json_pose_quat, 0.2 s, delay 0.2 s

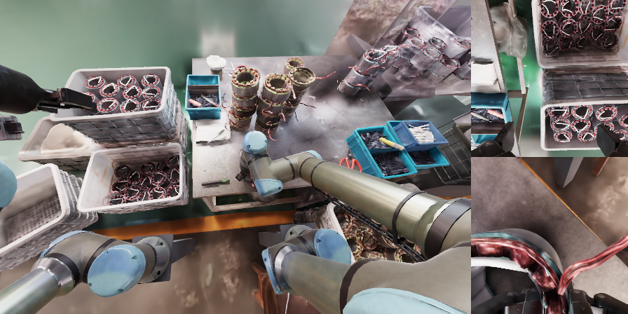R 316 -96 773, 0 -1 -100, -71 70 -1, 23. L 381 374 1167, 48 2 -87, -3 100 0, 88. Camera 73 7 1496, 42 -8 -90, -7 -100 5
{"right": {"position": [0.316, -0.096, 0.773], "rotation": [0.001, 0.386, -0.923, 0.004], "gripper": 0.023}, "left": {"position": [0.381, 0.374, 1.167], "rotation": [0.250, -0.014, 0.968, 0.005], "gripper": 0.088}}

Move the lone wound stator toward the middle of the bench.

{"right": {"position": [0.317, -0.096, 0.773], "rotation": [0.001, 0.385, -0.923, 0.003], "gripper": 0.049}}
